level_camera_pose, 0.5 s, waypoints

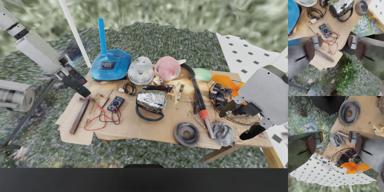R 404 524 244, 0 100 1, -39 -1 92, 101. L -294 465 416, 40 92 -1, 44 -20 -87, 102. Base. Head 0 52. Camera 1461, 0 79 62, 100 0 0
R601631311500600501461499592101 L426616354540592499544480413102 B500500500 E500500

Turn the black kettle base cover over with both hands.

R592641314500600500540500592101 L451611358562578500508494401102
